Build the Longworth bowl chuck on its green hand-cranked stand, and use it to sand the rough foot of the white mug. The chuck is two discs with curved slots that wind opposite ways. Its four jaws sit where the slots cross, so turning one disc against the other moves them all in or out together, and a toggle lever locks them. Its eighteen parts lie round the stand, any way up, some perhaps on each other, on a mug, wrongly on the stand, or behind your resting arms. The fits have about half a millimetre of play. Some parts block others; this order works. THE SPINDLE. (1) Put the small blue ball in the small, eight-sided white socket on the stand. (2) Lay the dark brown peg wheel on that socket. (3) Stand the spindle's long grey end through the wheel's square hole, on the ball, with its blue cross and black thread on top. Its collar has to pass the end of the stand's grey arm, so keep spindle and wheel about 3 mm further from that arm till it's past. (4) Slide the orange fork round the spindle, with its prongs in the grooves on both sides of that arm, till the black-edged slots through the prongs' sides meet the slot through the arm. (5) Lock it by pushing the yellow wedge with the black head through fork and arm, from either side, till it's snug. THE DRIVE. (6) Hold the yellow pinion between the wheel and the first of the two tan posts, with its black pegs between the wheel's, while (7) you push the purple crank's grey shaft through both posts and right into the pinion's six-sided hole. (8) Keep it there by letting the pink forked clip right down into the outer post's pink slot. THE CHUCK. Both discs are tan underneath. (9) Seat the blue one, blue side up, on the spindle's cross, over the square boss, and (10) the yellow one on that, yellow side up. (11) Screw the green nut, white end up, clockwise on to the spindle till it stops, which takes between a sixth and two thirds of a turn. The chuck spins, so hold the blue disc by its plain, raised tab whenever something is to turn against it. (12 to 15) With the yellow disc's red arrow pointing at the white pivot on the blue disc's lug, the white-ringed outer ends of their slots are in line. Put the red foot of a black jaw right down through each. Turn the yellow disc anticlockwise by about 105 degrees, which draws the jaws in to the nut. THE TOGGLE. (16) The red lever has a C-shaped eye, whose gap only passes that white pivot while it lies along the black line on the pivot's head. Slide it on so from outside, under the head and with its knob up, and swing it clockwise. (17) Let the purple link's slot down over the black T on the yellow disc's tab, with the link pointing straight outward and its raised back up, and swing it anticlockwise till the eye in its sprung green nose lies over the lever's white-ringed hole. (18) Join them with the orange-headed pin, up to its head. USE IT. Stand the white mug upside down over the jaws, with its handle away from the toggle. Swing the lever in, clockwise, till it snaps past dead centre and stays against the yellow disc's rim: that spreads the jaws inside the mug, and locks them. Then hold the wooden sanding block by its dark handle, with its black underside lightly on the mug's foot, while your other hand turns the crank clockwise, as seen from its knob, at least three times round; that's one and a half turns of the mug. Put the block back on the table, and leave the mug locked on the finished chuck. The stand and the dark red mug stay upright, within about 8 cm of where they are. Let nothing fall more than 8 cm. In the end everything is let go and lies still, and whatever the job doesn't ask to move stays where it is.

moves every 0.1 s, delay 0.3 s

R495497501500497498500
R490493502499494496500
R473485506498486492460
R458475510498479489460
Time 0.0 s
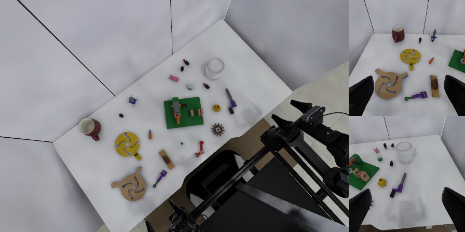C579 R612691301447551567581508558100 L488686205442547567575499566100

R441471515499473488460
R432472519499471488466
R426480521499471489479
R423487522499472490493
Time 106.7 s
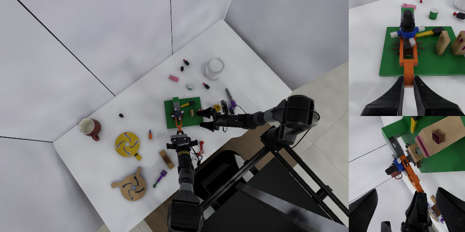C579 R532730297408537512528585455082 L509740282490563577599500512013

hold
L500500501500500499490
L500500502
L500499503
L500499504
L499500504
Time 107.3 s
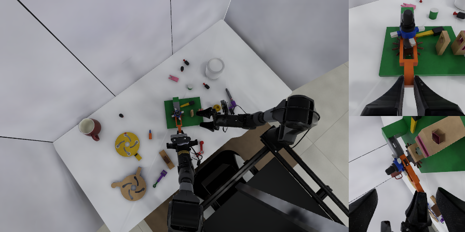C579 R532730297408537512528585455082 L509740283490563577599500512013

L499500505
L499500506
L499499508
L499499508
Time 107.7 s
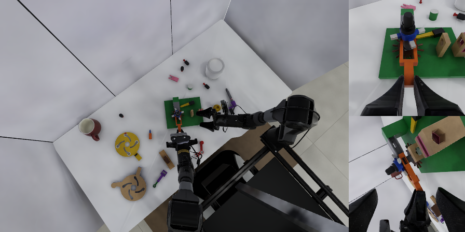C579 R532730297408537512528585455082 L509740284491563577599500512013

L499500508
L499500508
L499499509501500500490
L499499509
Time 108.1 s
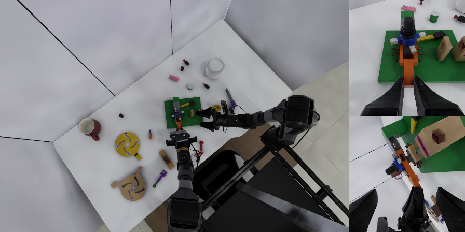C579 R532730297408537512528585455082 L509739287491563577599499512013

L499499509
L499498509
L499498509
L499498509
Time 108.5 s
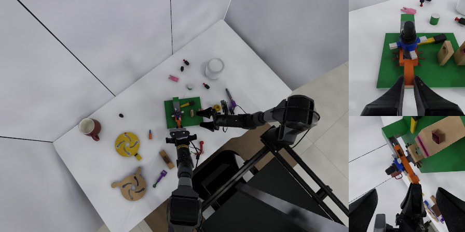C579 R532730297408537512528585455082 L508740290491563578599499512013

L498498510
L498498510
L498497509
L499497509502499500490
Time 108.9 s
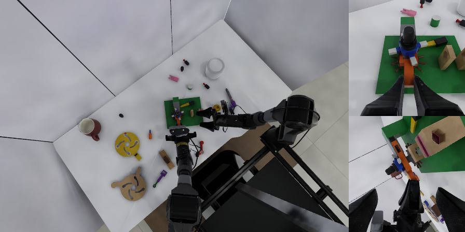C579 R532730297408537512528585455082 L508740292491563577599499512013

L499497507
L499497504
L499497504
L499497504
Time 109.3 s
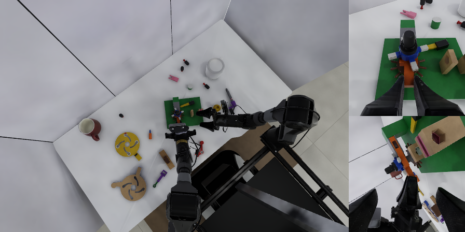C579 R532730297408537512528585455082 L508740294491563577599500512013

L499497504
L499497504
L499497504
L499497504
L499498503
L499498503501500500490
L499498502
L499499502
L500499501
hold
L500500500
L499500500500500500490
L499500500500500500516
L499500500500500500516
L500500500500500500512
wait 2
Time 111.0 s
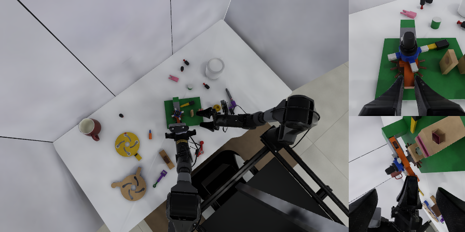C579 R532730297408537512528585455082 L508740295491563577599500512027

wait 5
R496496505504500500500 L500499497
R492491510509500500500 L501497495
R484480522520499499460 L502492488
R477471533530499497460 L502486483
R477471540536499492464 L503482480
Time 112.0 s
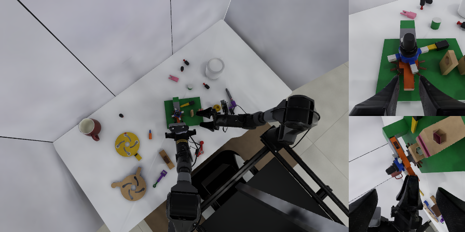C579 R531729297408536513528586458082 L508740294491563577599500512028

R480475542538499487484 L505482478
R486486541537497482495 L505487482
R490493539535496478500 L504491487
R494499535533493475500 L503496492
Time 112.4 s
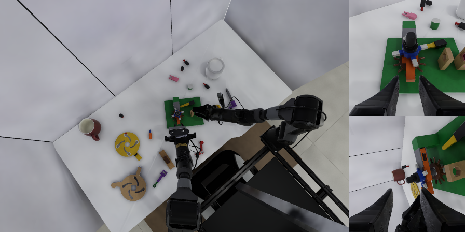C579 R524720308409534523533594491033 L508735289490562578599500512028

R496502533532492474500 L503498495
R498504530530489473500 L504499496
R499505527529486472500 L503499497
R501507524526483471500 L503499497
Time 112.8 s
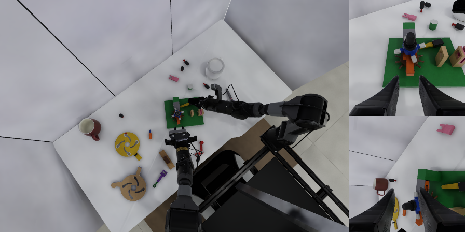C579 R521719320417545532554579529033 L508733286490562578599500512028

R502509521524481470500 L503499497
R503511516521478471500 L503499498
R503512513519475471500 L502500499
R504512509516475474500
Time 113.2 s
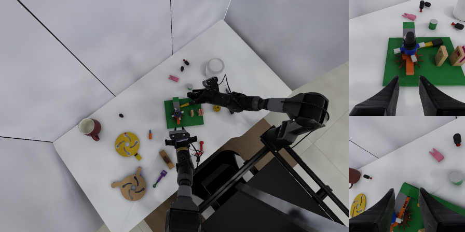C579 R521718328426558534564547560033 L508733286491562578599500512028

R502510506512479481500
R502509503510477482500
R502510501509473482500
R503510500511468480500
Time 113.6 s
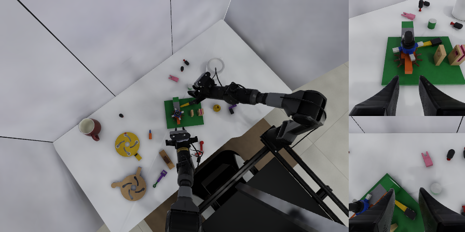C579 R522721331435571528554516583033 L509733286491563577599500512028

R504514496509464481500
R505516493507463482500
R508525490504462483500
R510532487501462484500
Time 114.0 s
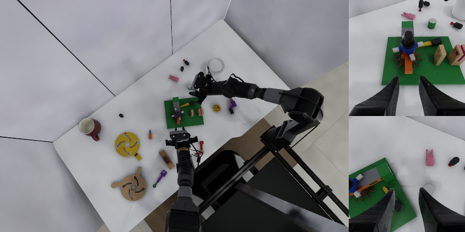C579 R523723331442580517526498597033 L509733286491563577599500512028

R512538485498465485500
R513540484495469487500
R511531487495478491500
R508522491495485494500
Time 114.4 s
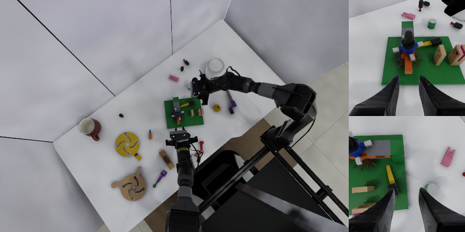C579 R526733327455589496479494598033 L509733286491563577599500512028

R504511495497492497500
R501505498497496499500
R500502499
R500502499
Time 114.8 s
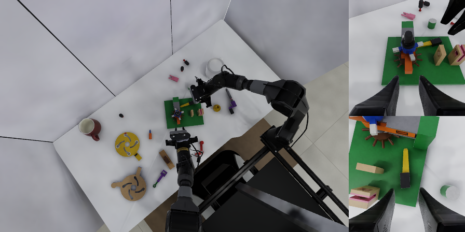C579 R528740325462592487464498593033 L509733286491563577599500512028

R500502499
R500502499
hold
hold
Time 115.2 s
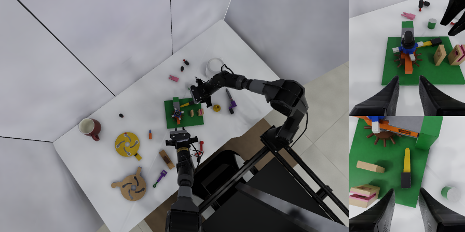C579 R528740325462591486463499593033 L509733286491563577599500512028

hold
hold
hold
R497506499
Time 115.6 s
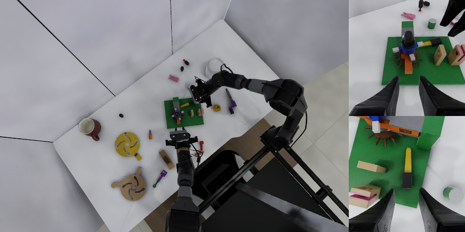C579 R528740324462591484463501593033 L509733286491563577599500512028

R494512498
R492516498
R491516498
R490514498
R491511498
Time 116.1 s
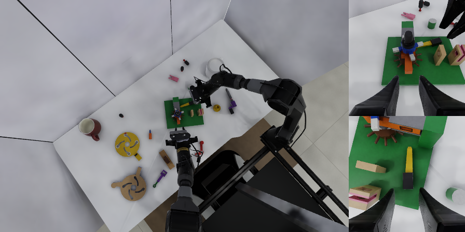C579 R528743324464592483463503593033 L509733286491563577599500512028

R492509498
R493506498
R492506498
R492507498
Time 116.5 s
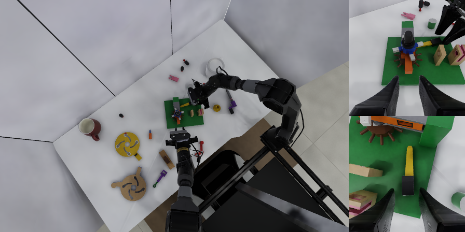C579 R527748323464592483463503593033 L509733286491563577599500512028

R493507498
R494504499
R495501499
R496500499
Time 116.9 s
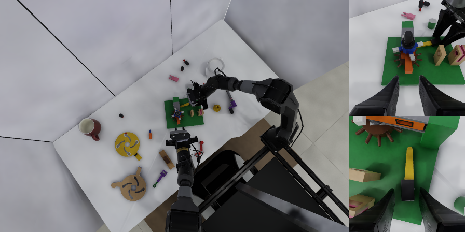C579 R526750323464592483463503593033 L509733286491563577599500512028

R496500499
R497500499
R497500499
hold
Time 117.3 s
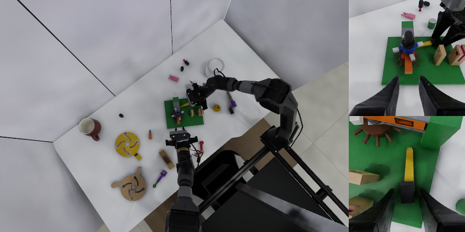C579 R525751323463591483463502593033 L509733286491563577599500512028

hold
hold
hold
hold
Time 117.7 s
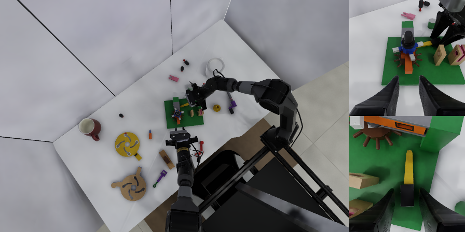C579 R524751323463591484463501593033 L509733286491563577599500512028

R501500500500500500476
R501500500500500500476
R501500500500500500488
R501500500500500500492
R501500500500500499492
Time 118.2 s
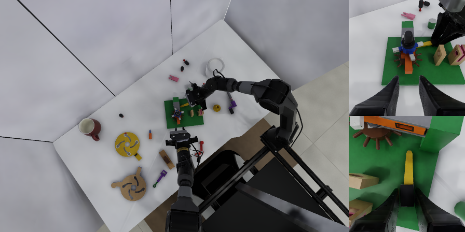C579 R524751323463591484463501593018 L509733286491563577599500512028

R501500500500500499492
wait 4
R500496500
R499491500
R499481501500500501490
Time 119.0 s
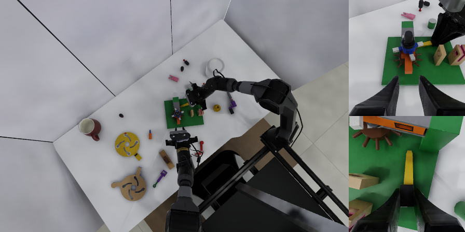C579 R524751323463591484463501593018 L509733286491563577599500512028

R498471501501500502490
R494461502502500505490
R491456503503501507490
R488452503503501510490
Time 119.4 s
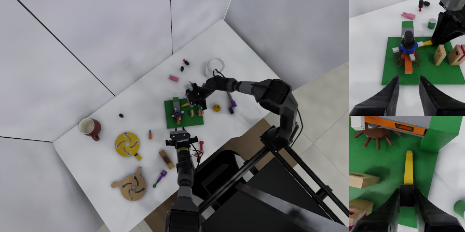C579 R524748323464592484463501593018 L509733286491563577599500512028

R486449503504501511490
R485440502505502514490
R480428503506503518490
R482422500506504520490
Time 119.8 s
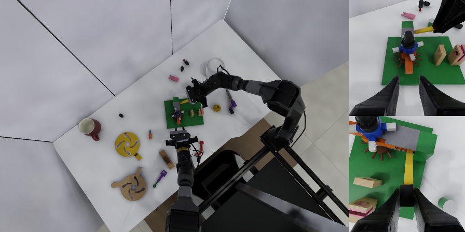C579 R523737323458590486463497593018 L509733286491563577599500512028

R485423497505505521490
R490449494501507517490
R494474492497510513490
R503518491492511503490
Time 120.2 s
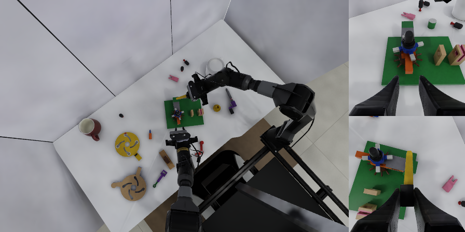C579 R518715324442581494467484593018 L509733286491563577599500512028

R509549490490511495490
R513562491490509490490
R516567491490509488490
R516557492492508490490
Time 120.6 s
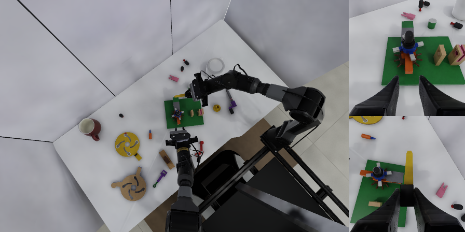C579 R518715321437577496477486596018 L509733286491563577599500512028

R515548493493507491490
R511532495495505494490
R508522497497504496490
R504511498498503498490
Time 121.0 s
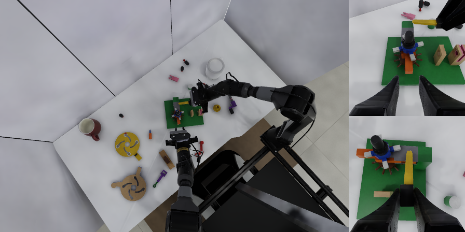C579 R524735318448585493483498599018 L509733286491563577599500512028

R502505499
R501502499
R501502500
R500502500
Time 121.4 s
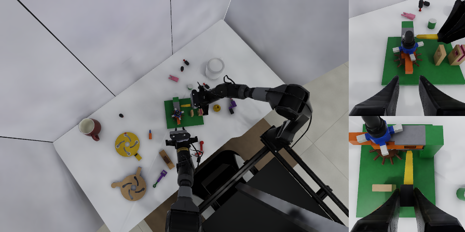C579 R525740317451587492486501599018 L509733286491563577599500512028

R501502500
hold
hold
hold
hold
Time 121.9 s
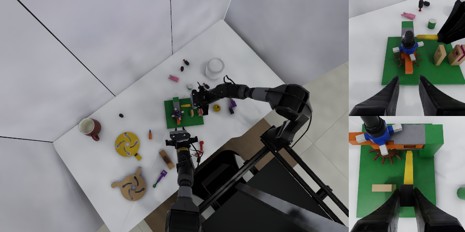C579 R526740317451587492487501599018 L509733286491563577599500512028

hold
R499500500500500501490
R498500500
R497500501501500502490
R496500501
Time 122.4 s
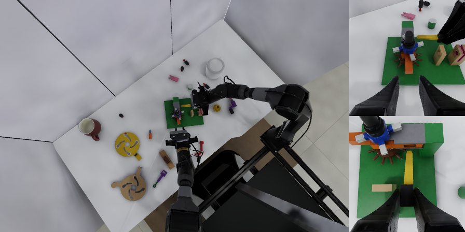C579 R526740317450586492487502599018 L509733286491563577599500512028

R495499501
R495499500500499501490
R494498500
R492497501
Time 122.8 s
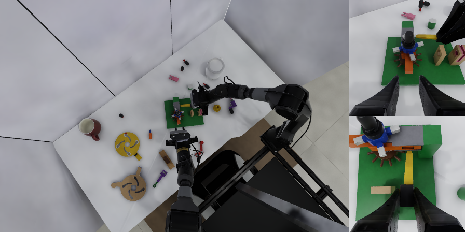C579 R525741317449586493488502599018 L509733286491563577599500512028

R491496501
R491495501
R492495501
R491495501
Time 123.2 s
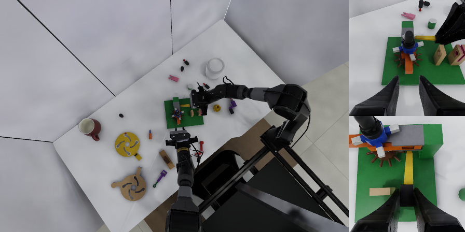C579 R524741317449586492488502599018 L509733286491563577599500512028

R488494500
R485493500
R484492499501498503490
R500500500500500500490
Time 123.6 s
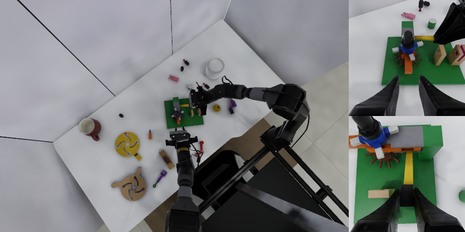C579 R524742317450586492488502599018 L509733286491563577599500512028

hold
hold
hold
R499499500
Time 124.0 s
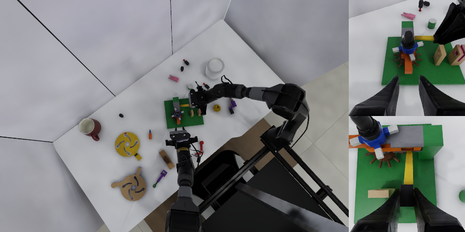C579 R524742317451587491488503599018 L509733286491563577599500512028

R499498500
R500496499502499501490
R501494499
R502494499502499502490
R502493499502499502490
R500492500502499502490
R498492501502499502490
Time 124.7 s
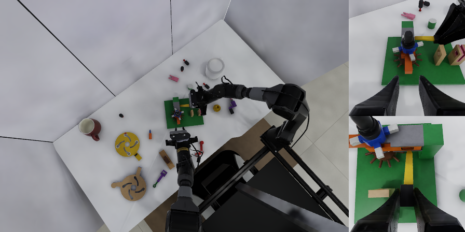C579 R524742317451587492488503599018 L509733286491563577599500512028

R498492500
R498493500
R498493500
R499494500
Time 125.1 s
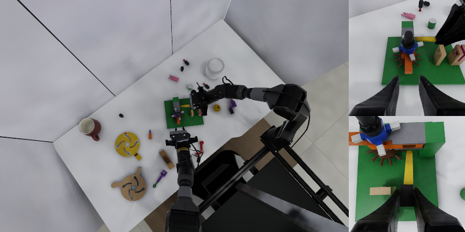C579 R525742317450586492488502599018 L509733286491563577599500512028

R499497500
R500498500
hold
hold
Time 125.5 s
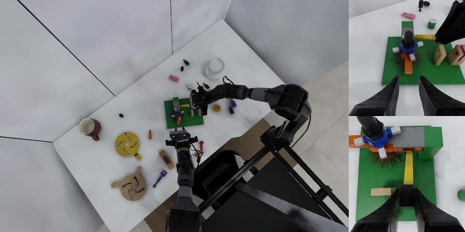C579 R524740317449586493487501599018 L509733286491563577599500512028

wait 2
R501501500
R502501500
R502501500
R501501501
R498501502
R497500502
